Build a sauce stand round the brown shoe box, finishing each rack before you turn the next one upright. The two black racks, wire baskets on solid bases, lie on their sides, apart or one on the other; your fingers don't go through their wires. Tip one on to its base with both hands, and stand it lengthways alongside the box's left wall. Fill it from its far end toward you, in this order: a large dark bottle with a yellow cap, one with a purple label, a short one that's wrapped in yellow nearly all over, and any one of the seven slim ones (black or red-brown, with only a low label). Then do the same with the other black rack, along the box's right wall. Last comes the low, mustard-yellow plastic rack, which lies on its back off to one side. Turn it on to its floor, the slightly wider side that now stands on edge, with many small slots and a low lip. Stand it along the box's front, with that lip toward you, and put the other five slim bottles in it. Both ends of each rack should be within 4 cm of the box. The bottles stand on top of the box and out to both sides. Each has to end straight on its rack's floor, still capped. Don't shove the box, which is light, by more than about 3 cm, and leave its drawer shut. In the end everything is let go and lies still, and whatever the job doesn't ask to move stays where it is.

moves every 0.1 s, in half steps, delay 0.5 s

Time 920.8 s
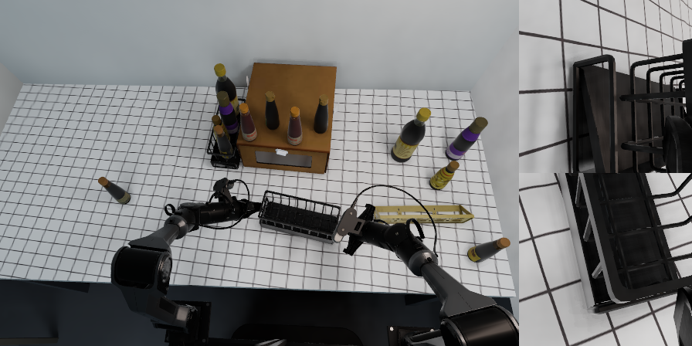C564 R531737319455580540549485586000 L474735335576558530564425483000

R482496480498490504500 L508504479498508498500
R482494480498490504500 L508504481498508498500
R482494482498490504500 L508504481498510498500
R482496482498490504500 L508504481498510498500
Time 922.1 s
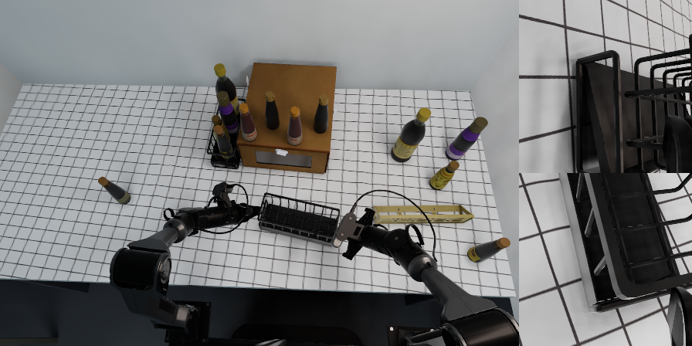C564 R531738317455579541549484586015 L473736332577557529563424482000

R482450522490484499500 L422468500507498529500
R463454534488484499500 L423470492510498539500
R455470535486484498500 L424474488513496545500
R448484536486486498500 L428478488515492549500
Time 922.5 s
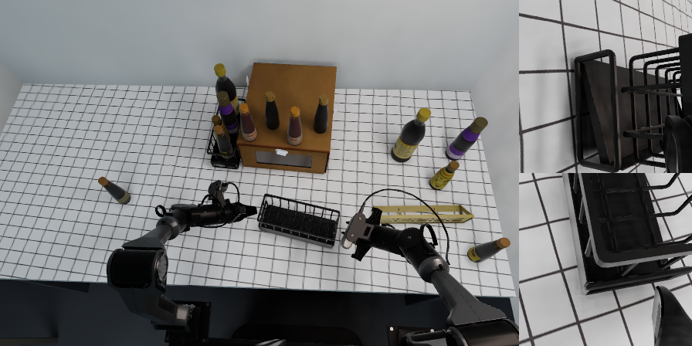C564 R535735315451578538546486588024 L469733332579555525560423481000

R446492538486488498500 L428480490517490548500
R446496540486488498500 L426480490519486548500
R446498540485488496500 L428478486519486548500
R444504538485488496500 L427478480519486548500
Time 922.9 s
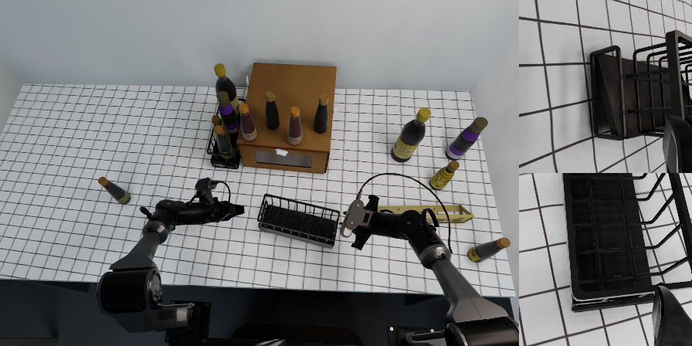C564 R531726320447579531539490592024 L461726330572564526569432476000

R446508536485488494500 L429482475517486548500
R468510522489492493500 L442490488512488535500
R478520516491494493500 L445492490513488531500
R481528512493496495500 L449492489513490529500
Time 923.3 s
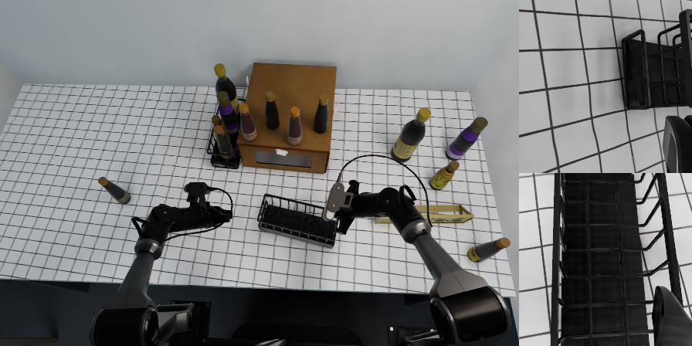C564 R520723328445580522532496595024 L453722325555577533583452472000

R481530514493498495500 L451490489515492529500
R489524511495498494500 L457492497513492523500
R501514508 L460492498510492521500
R511506505 L464492500510492519500
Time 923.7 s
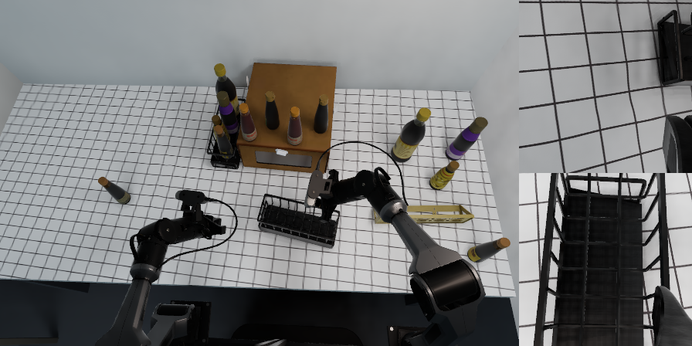C564 R510724334444582514525501597024 L446718319537584539592473471000

R514504502 L466492500510492517500
R517502504 L466494502510494515500
R516504502 L468494501510494515500
R516504502 L470494501510494515500
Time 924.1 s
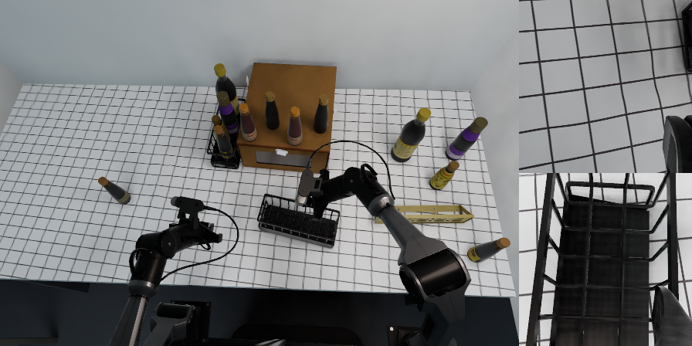C564 R505728335445583510523504597024 L442717315527586544594486470000

R514502502 L470492501509494513500
R512502501 L473494507509494511500
R506500501 L479494510507494507500
R502500500 L483496512507494505500
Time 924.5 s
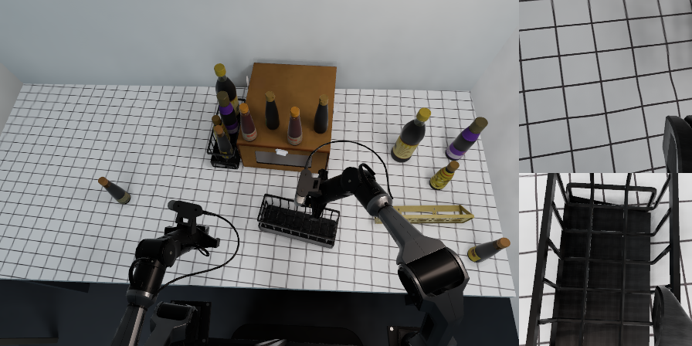C564 R504728336445583510523504597024 L439716313520586547595494471000

L483496514504494504500
L485496514504494504500
L485496514504494504500
L487496513506496503500
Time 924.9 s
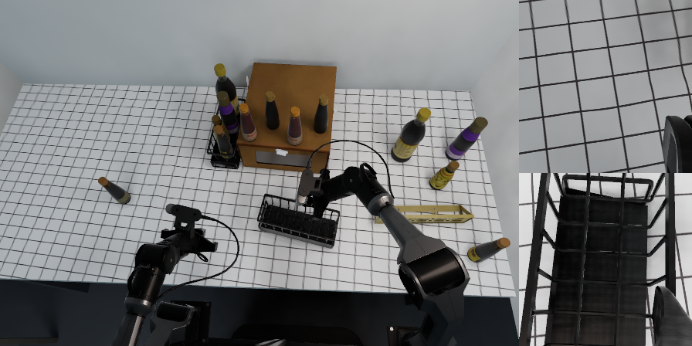C564 R506729336447584510523503597024 L437716311516586549596499471000

L489496513506496501500
L495496511
L498498504
hold
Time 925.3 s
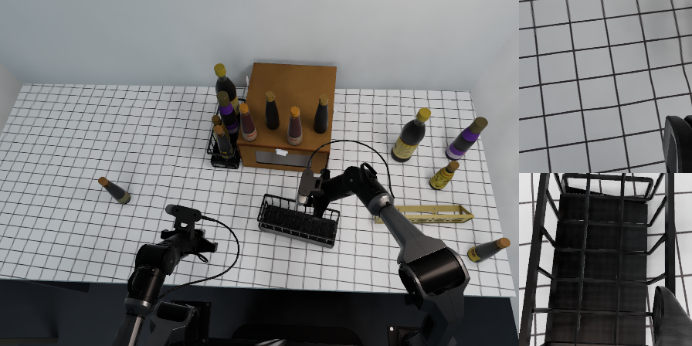C564 R506729336447584510523504597024 L436716311515586549596500471000

hold
hold
R496516496500502500500
R491530495500506500500
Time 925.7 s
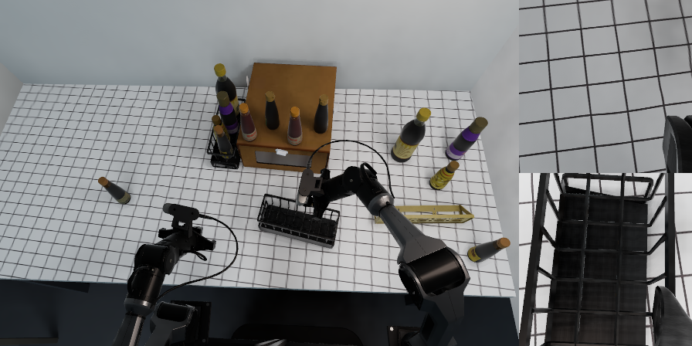C564 R506729336447584510523504597024 L435715313513585552596501473000

R489538495500506500500
R490528499
R488524501
R488524503
R490524503
R490526503
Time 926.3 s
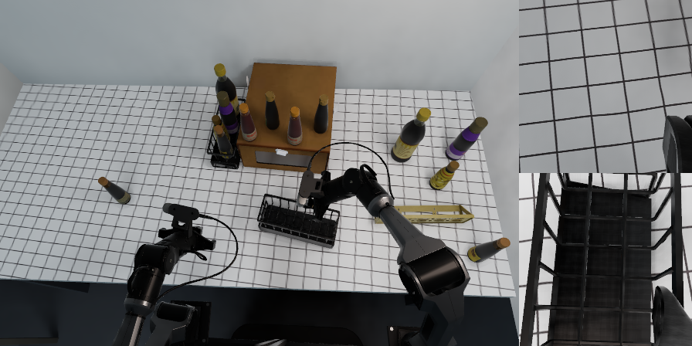C564 R506731335447584509525505597024 L435715313513585552596501473000

R490524503
R490524503
R490522501
R492518501
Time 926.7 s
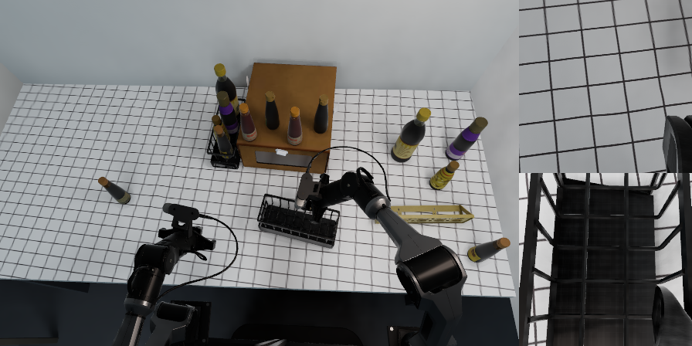C564 R505734335447584510527505596024 L435715313513585552596501473000

R494512501
R494508501
R494506501
R494506501
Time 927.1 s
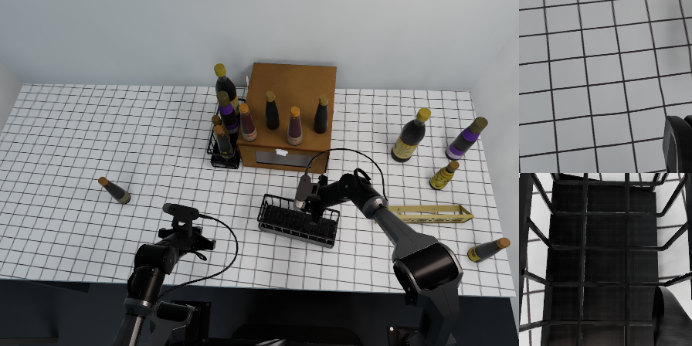C564 R505737335447584510527505596024 L435715313513585552596501473000

R496506500
R498504500
hold
hold
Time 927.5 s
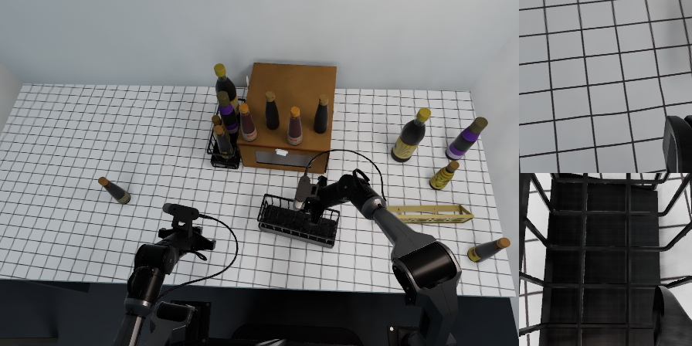C564 R504738335447584510527505596024 L435715313513585552596501473000

R500500500500500500476
R500500500500500500476
R500500500500500500489
hold
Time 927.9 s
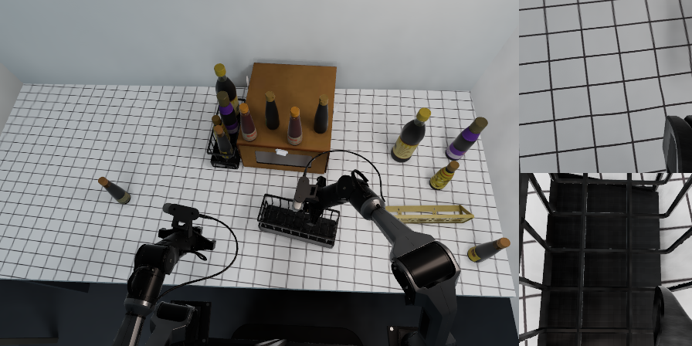C564 R504739335447584511527504596024 L435715313513585552596501473000

hold
hold
R500488500
R500474500
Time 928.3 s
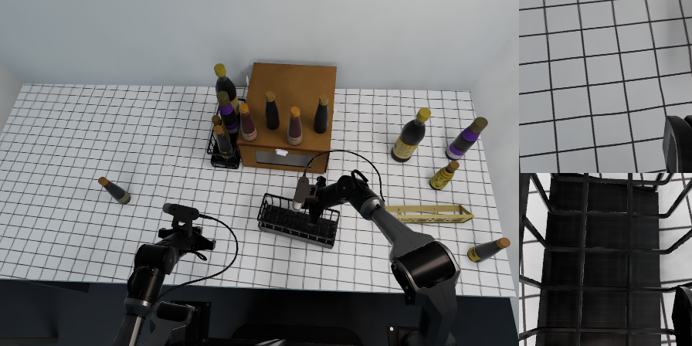C564 R504739335447584511526504596002 L435715313513585552596501473000

R500456498
R500440500
R498444500
R496448502
R494454505505500506499
R495458507507502505499
R495458507507502505499
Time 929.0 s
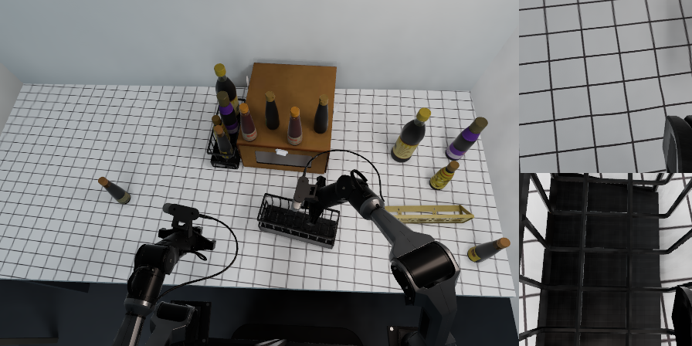C564 R504739335448585510526505596002 L435715313513585552596501473000

R495458507507502505499
R497466506504500504499
R498478504
R500492502
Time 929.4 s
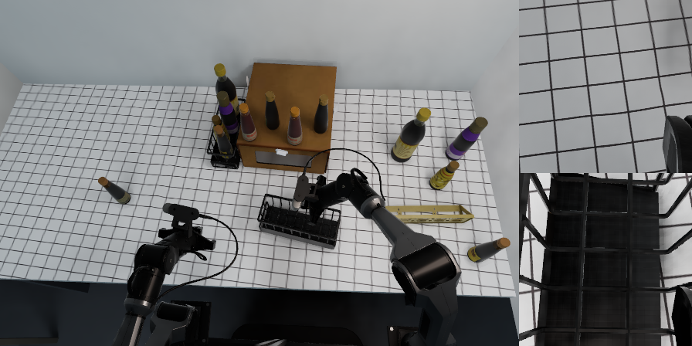C564 R504737335449586508526506596002 L435715313513585552596501473000

hold
hold
hold
hold
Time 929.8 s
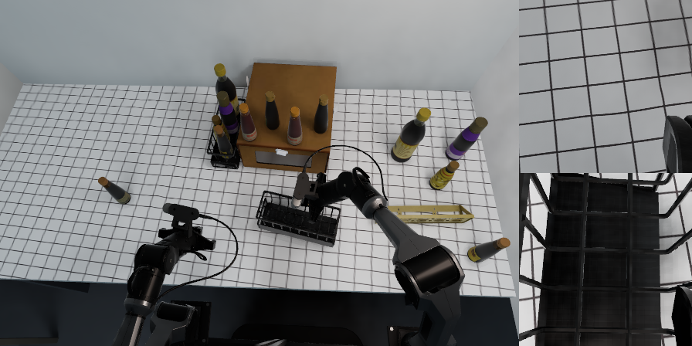C564 R503732335447584511526504597002 L435715313513585552596501473000

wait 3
R521492508500502502499
R542482516502504502499
R563472521502506502499
R571466521502506502499
R572466518502506502499
R572464516502506502499
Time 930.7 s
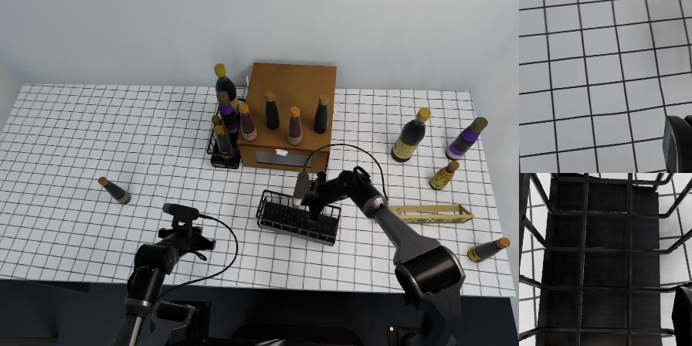C564 R504732336447584511526504596002 L435715313513585552596501473000

R572464514504508502499
R572464514504508502499
R574466514504510502499
R574468512502510500499
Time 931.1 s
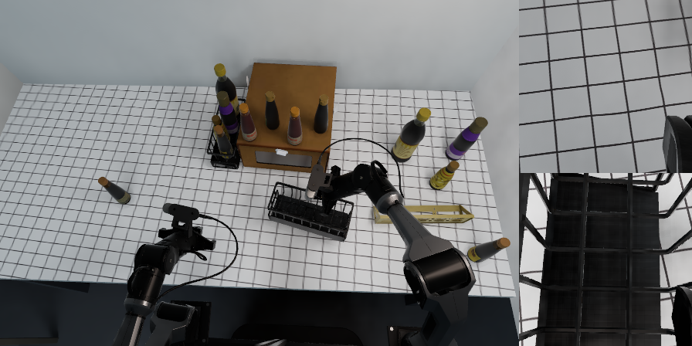C564 R514728339448584513531504595002 L435715313513585552596501473000

R574470514502514500499
R576470514502518498499
R576472516500522498499
R579474520498528496499
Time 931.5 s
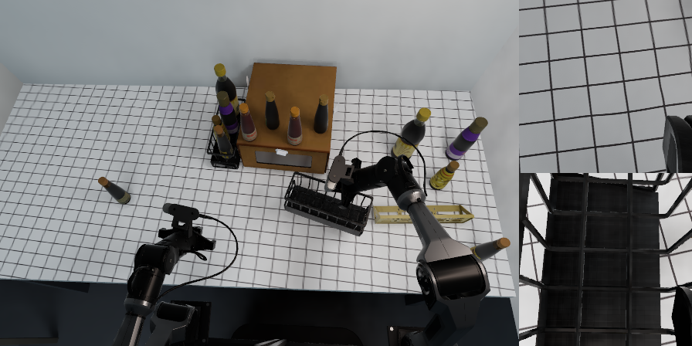C564 R527722342448584518536502593002 L435715313513585552596501473000

R577478526495534494499
R576482530495538494499
R570486537495542494499
R567492543493546495499
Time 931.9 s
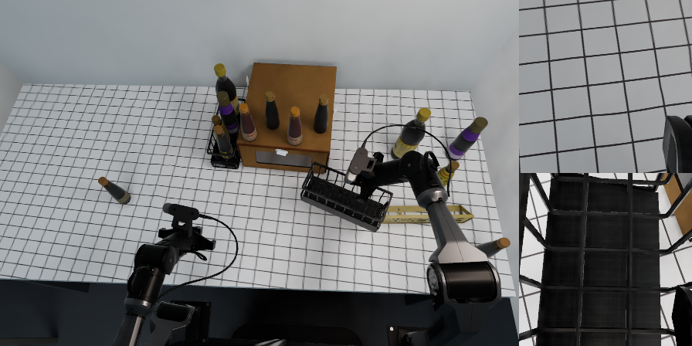C564 R540718345451584523545501589002 L435715313513585552596501473000

R560500550493548495499
R554508557494550497499
R545514564496550496499
R540514570500552496499
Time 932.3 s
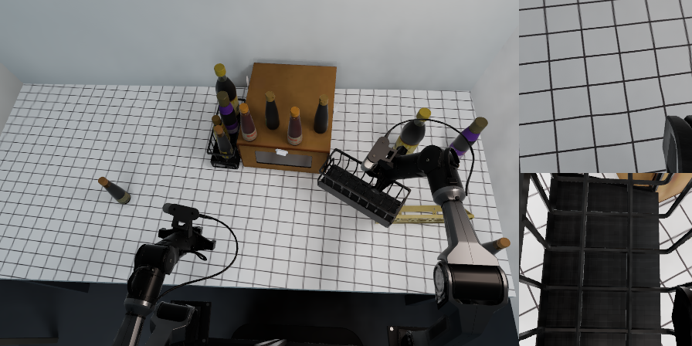C564 R552713349459586531561501579002 L435715313513585552596501473000

R531514579502552498499
R523516582504552498499
R509520587506550499499
R501524588508550501499
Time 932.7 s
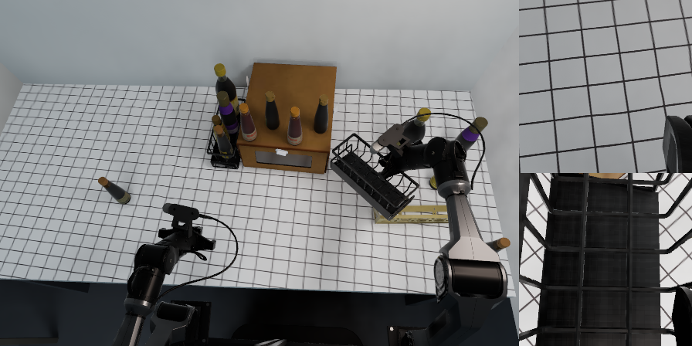C564 R561712356470588536579502561002 L435715313513585552596501473000

R494530589512548501499
R488534590512546501499
R479540585514542500499
R477544581514538500499
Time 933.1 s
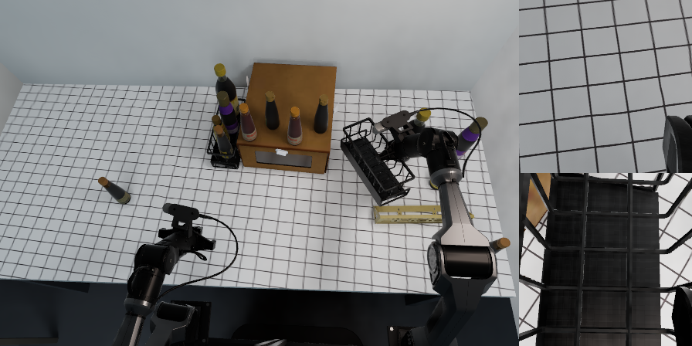C564 R566714367483590541593501536002 L435715313513585552596501473000

R471552569514532499499
R470552562514524499499
R477536545512516499499
R480528536512508499499
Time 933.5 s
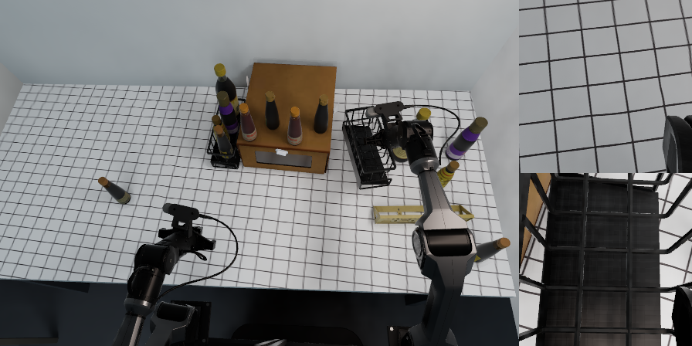C564 R564720379495589545600501510002 L435715313513585552596501473000

R483522530512504497499
R483520530512502497499
R483518528512500497499
R484512524510498497499
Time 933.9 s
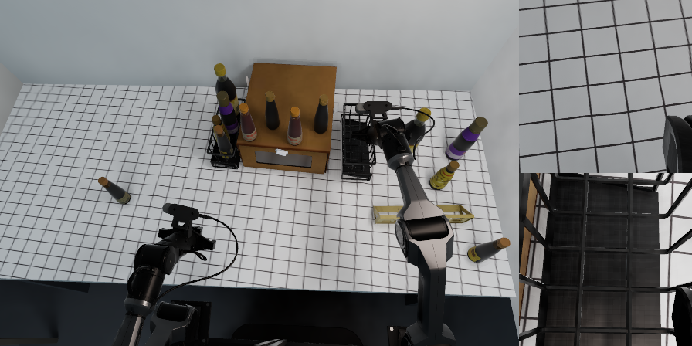C564 R560730388504588547600501491002 L435715313513585552596501473000

R486506522510498499499
R488510517510496497499
R488514517508496497499
R488518515508496497499
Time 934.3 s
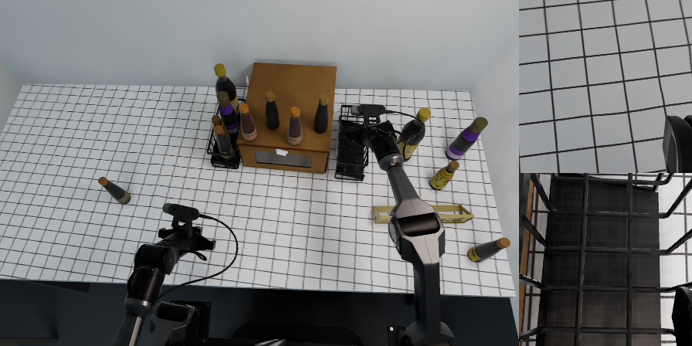C564 R558736390506588547599500486002 L435715313513585552596501473000

R487522513506496497499
R489520511504496496499
R491518509504496496499
R493516507502496496499
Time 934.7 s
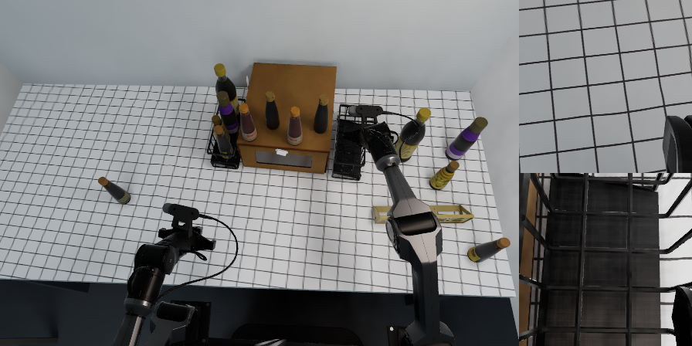C564 R557738391507587549599501485002 L435715313513585552596501473000

R493516507502494496499
R495516507502494496499
R495516507502494496499
R494514505
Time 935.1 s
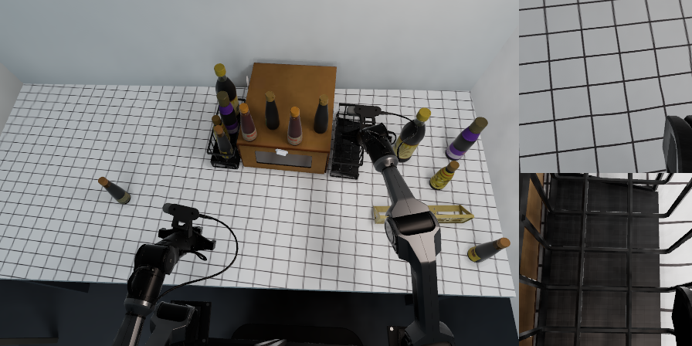C564 R556738392507586551599502484002 L435715313513585552596501473000

R496512500
R498512498
R500510496
R502508498
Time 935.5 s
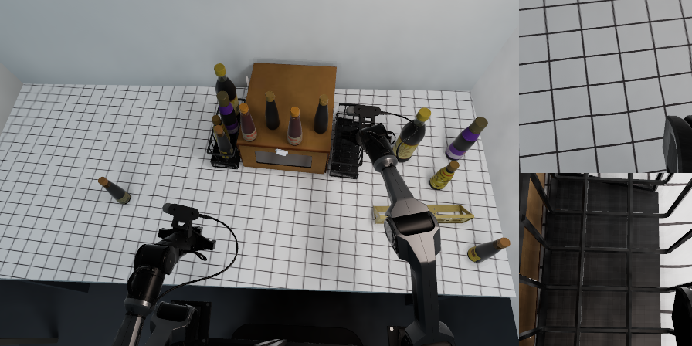C564 R555739393507586551599502485002 L435715313513585552596501473000

R502508498
R500508498
R500508498
R502508498
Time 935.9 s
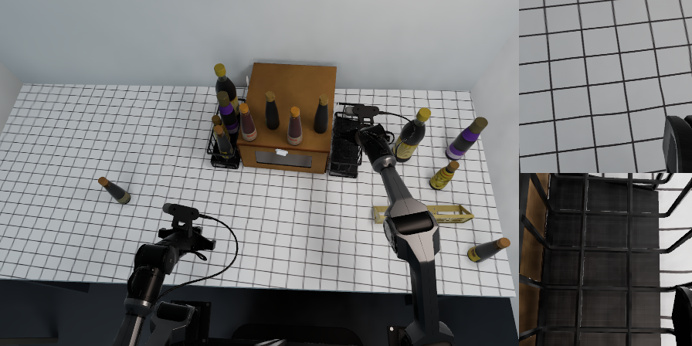C564 R555739393507585553599501486002 L435715313513585552596502473000

R502506498
R502506498
R500508496498500498540
R500506498498500498540
R500502498500502500540
R500492502502502504540
R502488502502504504540
R502486504502504504538
R502486504502504504521
R502486504502502502508
R502490502
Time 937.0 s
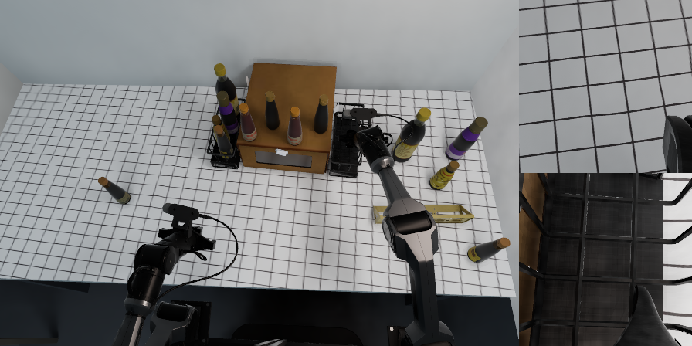C564 R555742393507586551599499488053 L435715313513585552596502473000

R502494500
R502496498
R499474486
R497452476
